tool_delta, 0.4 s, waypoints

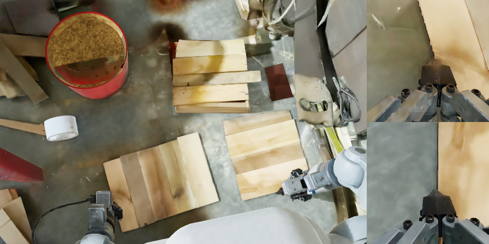R 285 1431 87, -48 86 -16, -31 0 95, 0. L -217 1431 75, -2 86 50, 100 0 3, 0. Camera 1440, 0 98 21, 100 0 0

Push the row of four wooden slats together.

R511505478500500500514 L514505485500502499500
